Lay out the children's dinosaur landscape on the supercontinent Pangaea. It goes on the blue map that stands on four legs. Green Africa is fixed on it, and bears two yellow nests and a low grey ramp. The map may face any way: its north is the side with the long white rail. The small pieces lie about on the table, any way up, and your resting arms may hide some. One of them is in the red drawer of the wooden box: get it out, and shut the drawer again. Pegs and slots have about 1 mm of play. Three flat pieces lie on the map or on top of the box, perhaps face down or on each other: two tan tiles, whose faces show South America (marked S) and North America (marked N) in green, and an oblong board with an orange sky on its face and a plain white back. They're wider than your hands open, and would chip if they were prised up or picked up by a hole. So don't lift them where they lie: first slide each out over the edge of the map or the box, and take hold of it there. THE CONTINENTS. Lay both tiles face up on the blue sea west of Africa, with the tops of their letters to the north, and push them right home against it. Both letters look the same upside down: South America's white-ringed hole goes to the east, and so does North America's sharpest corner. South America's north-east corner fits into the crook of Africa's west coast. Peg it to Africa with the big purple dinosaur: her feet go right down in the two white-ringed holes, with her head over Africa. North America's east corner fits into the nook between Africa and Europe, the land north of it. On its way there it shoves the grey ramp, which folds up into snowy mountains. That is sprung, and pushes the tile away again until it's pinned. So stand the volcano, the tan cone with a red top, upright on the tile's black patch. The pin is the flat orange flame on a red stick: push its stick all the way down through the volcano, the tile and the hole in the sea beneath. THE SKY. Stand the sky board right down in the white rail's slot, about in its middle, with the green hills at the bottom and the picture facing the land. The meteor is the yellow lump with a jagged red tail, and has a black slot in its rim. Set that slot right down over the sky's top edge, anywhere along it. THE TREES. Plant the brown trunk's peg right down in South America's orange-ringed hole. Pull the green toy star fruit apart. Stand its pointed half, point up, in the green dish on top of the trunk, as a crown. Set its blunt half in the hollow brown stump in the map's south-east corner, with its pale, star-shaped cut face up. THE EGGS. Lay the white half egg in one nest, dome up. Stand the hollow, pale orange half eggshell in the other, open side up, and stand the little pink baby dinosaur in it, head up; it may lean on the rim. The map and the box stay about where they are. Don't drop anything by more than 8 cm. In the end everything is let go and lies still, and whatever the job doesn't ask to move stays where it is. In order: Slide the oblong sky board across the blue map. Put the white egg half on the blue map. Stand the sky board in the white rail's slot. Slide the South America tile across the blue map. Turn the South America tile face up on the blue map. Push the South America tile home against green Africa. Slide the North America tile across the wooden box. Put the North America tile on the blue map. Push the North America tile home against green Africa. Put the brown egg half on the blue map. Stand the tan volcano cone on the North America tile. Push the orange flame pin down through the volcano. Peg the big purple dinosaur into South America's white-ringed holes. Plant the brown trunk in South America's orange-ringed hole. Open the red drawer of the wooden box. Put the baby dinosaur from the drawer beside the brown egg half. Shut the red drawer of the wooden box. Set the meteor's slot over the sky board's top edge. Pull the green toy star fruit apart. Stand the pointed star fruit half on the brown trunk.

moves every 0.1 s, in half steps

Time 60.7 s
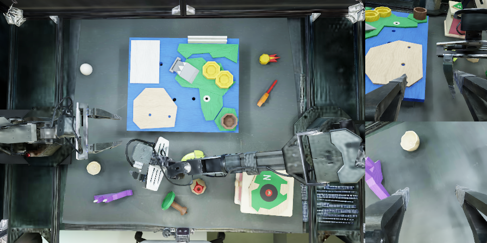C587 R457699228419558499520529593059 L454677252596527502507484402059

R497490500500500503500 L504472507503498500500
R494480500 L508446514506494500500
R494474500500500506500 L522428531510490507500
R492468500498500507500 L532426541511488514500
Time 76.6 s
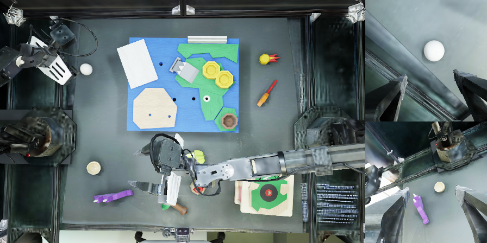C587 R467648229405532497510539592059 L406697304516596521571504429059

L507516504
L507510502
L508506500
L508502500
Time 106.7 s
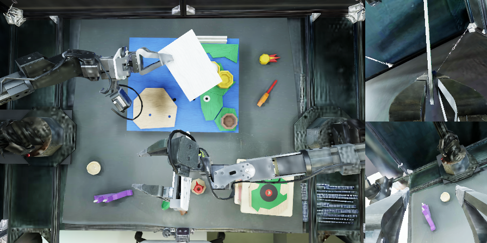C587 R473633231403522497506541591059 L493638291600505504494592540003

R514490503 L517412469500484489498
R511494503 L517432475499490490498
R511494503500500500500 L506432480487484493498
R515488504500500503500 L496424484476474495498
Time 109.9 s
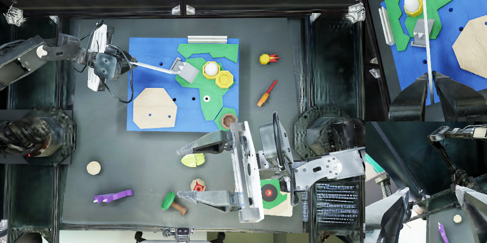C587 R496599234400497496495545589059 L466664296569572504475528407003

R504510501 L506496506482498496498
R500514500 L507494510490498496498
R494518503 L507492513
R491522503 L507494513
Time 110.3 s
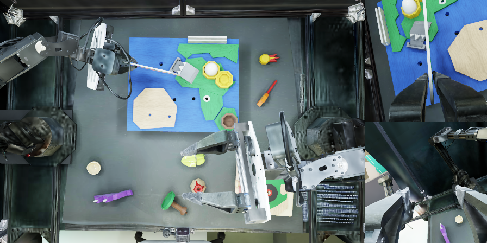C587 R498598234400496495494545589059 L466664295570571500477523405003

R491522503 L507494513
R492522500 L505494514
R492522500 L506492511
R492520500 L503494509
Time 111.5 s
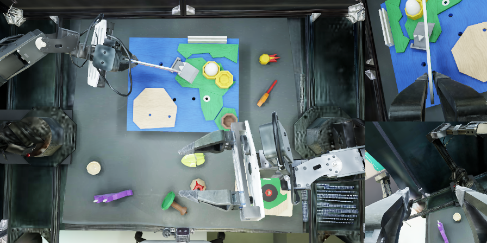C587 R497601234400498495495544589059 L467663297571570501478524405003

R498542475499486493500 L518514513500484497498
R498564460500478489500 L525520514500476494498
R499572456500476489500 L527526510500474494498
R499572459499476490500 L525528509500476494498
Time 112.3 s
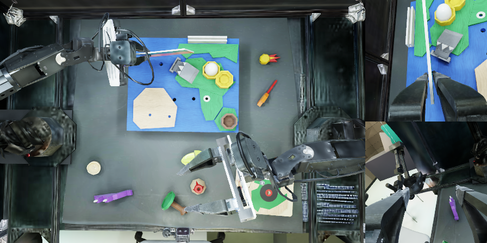C587 R497619222404506472478545587059 L475665303575563520504525403003

R520566463483474505493 L530520502502476484498
R526568469479474515493 L537518500502472479498
R528552500473488527491 L538510496502472473498
R528536529471500534495 L538504491503474472498
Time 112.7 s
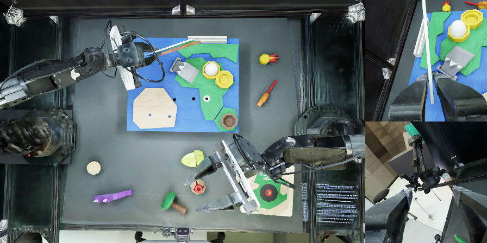C587 R501631217409496458462550578051 L481667305578553533524524406003

R525522557476516532494 L537498484502476467498
R523512572480526531500 L536494476499480465498
R526512581485534528500 L532490469499486462498
R527510585490536527500 L532484464503492463498
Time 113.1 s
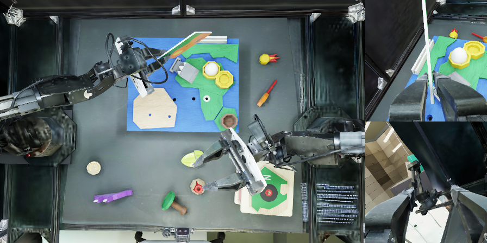C587 R506634229408472473462550578046 L488664302583533546544513411003

R519508560493526515500 L519490471505498476498
R520510561496526513500 L517488463502500476498
R525512568500532514500 L516486462499500470498
R520510555500526511500 L513490465500502477498
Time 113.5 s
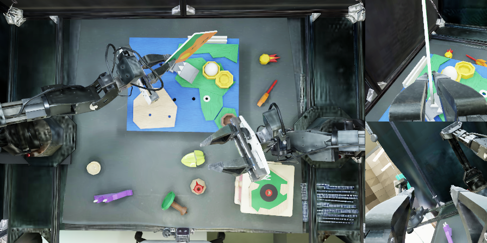C587 R509636239408463489471547583046 L492660298586518548548504412003

R523512558501528510500 L513486456500504475498
R529514567503534509500 L513482451498506469498
R523512553503526506500 L509488458499506476498
R526512556503528506500 L508486451499510476498
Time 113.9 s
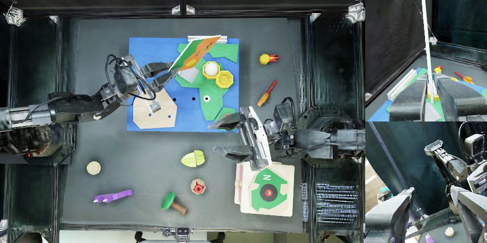C587 R513637249409459504484544588046 L494656292588503546547494412003

R532514564506534506500 L506482444496510470498
R526512550504526504500 L505486453499510476498
R509502547504522504500 L504486443499514476498
R498496547506522503500 L499482439495514472498
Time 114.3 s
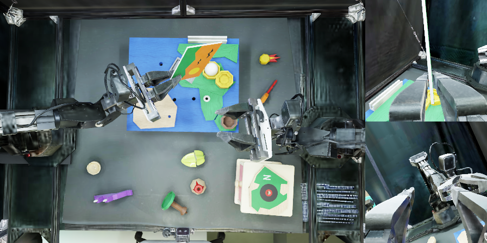C587 R516638257412456516496541591046 L496652285590489543541483410003

R497496537504518501500 L497474431492518466498
R498492518500508503500 L495474421493522465498
R499492504 L490476421492524466498
R499490501 L485476425493524467498
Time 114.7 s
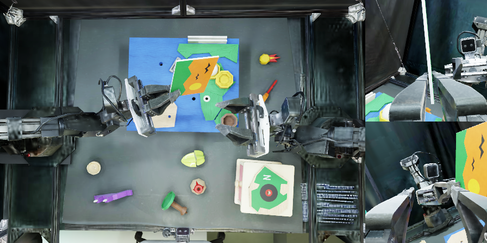C587 R516638261412456520501540592046 L495647276589473536528471409003

R499492501 L488488445496518479498
R499492501 L488492450496516484498
R499494501 L486494455496516484498
R499496501 L486494452497516486498
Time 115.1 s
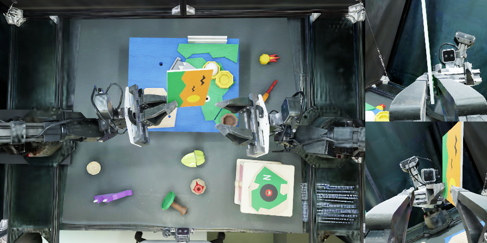C587 R516638261413456520501540592046 L494643269587462530516464408003

L486498457497514489498
L491502467497512494498
L490504470499512496498
L490506473499510496498
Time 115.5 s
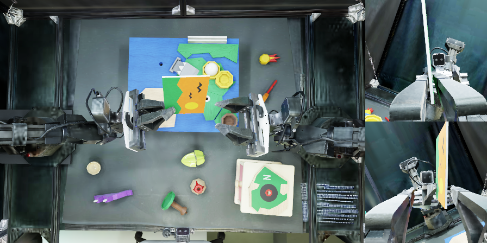C587 R516637261413455521501540592046 L493641265586456526508460408003

L490504470500510494498
L491504467499512496498
L488504470499512496498
L490506473500510497498
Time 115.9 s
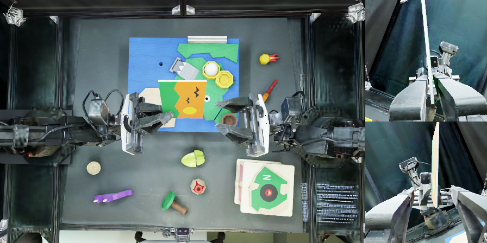C587 R516637261413455521501540592046 L492640262585453524503459409003

L493508479501508499498
L495510483501506501498
L495510486
L495512486501504504498
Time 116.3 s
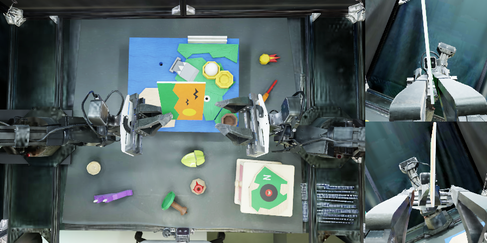C587 R516637261413455521501540592046 L492640261585452523501459409003

L495512486501504504498
L496506487
L497502491
L499498496
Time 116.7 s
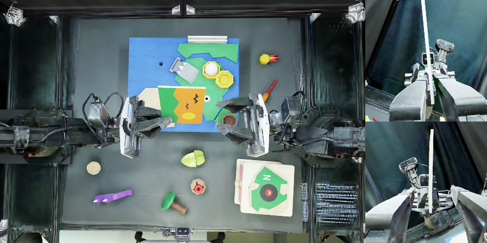C587 R516637261413455521501540592046 L491641260586453522501459409003

hold
L497496500
hold
hold
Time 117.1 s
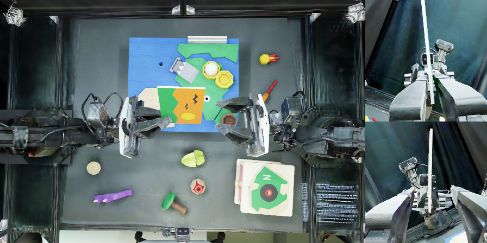C587 R516637261413455521501540592046 L491641259586453521500459409003

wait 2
R480490505497502500500
R463480511493502501500
R462482509492500500500
R463484508493500501500
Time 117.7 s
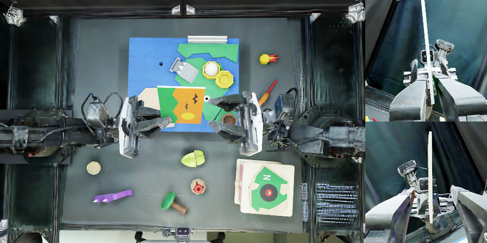C587 R511635262413455523502543590046 L491641259586453522500459409003

R467484507
R470486507
R479488507497500500500
R482490504
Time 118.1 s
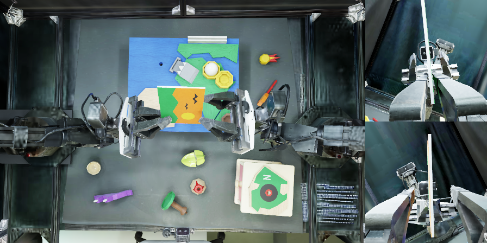C587 R506632264414455524502545589046 L491641259586453522500459409003

R483492503
R484492504
R484492504
R483490505
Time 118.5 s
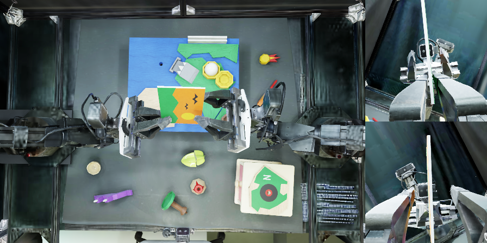C587 R504631265414456524502545589046 L491641259586453522500459409003

R487492501
R492496500
R494496497
R496498499
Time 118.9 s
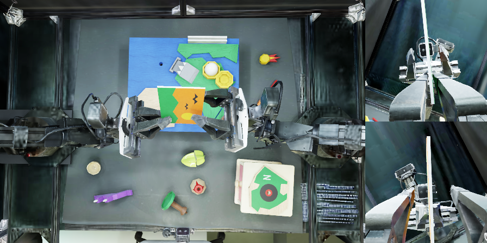C587 R503631265414456525502546589046 L491641259586453522500459409003

R499496499
R499498499500498500460
R499498499500500500460
R500498500500500500468
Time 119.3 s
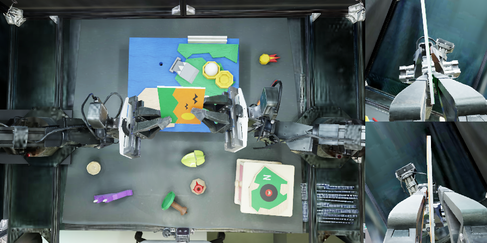C587 R502631265414456524502546589013 L491641259586453522500459409003

R500498500500500500488
hold
hold
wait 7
L500502500500502500518
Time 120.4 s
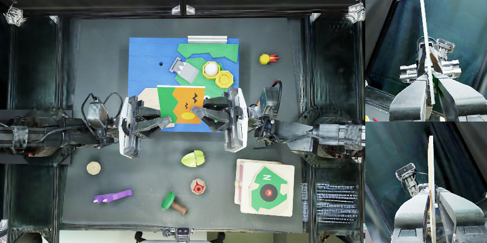C587 R502630265413456524502546589003 L491641259586453521500459409005

L500500500500500500518
L500500503500500500513
L500502506
L500502506
